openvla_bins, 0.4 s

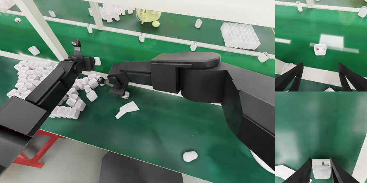R -87 9 656, 1 49 87, 24 -85 47, 34. L -265 -166 653, 8 -42 90, 100 9 -5, 66. Base. Camera 593, 0 -50 -87

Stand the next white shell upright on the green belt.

131 129 118 124 133 127 62 128 128 128 128 128 128 170 128 128 128
